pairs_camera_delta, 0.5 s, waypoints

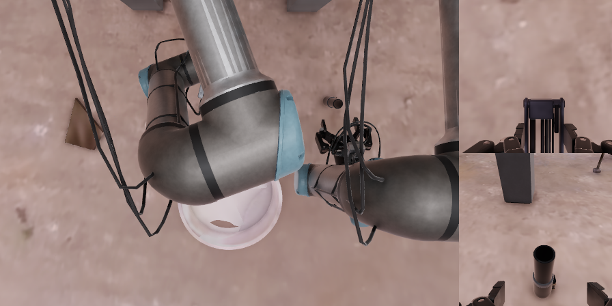R 316 -95 1172, -6 -82 57, 100 -8 -1, 88. L 7 -169 1189, -1 -18 98, 25 -95 -17, 46. Camera 1282, 1 18 -98

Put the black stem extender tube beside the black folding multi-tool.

R: position x=+0 y=+0 z=+0 grip=-1 | L: position x=+46 y=-34 z=+51 rotation rx=+0.1 ry=+0.7 rz=-3.7 grip=-40
